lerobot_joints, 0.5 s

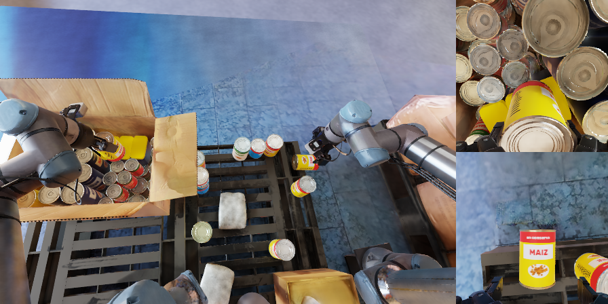R joints 97 -82 110 -118 -90 -72, 484 -259 298, -1 0 -100, -98 18 1, 88. L joints -62 -96 -100 -66 77 60, 581 534 410, 24 -15 -96, 53 85 0, 73. Camera 208 215 1102, 38 -13 -92, -17 -98 7
{"right_j1.pos": 96.8, "right_j2.pos": -81.7, "right_j3.pos": 110.2, "right_j4.pos": -117.6, "right_j5.pos": -90.3, "right_j6.pos": -72.5, "right_grip.pos": 100, "left_j1.pos": -62.0, "left_j2.pos": -95.5, "left_j3.pos": -100.0, "left_j4.pos": -66.4, "left_j5.pos": 76.5, "left_j6.pos": 59.8, "left_grip.pos": 83}

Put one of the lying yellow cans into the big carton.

{"right_j1.pos": 95.1, "right_j2.pos": -77.3, "right_j3.pos": 117.1, "right_j4.pos": -129.6, "right_j5.pos": -90.5, "right_j6.pos": -74.6, "right_grip.pos": 100, "left_j1.pos": -62.0, "left_j2.pos": -94.6, "left_j3.pos": -96.4, "left_j4.pos": -70.9, "left_j5.pos": 76.5, "left_j6.pos": 59.8, "left_grip.pos": 100}
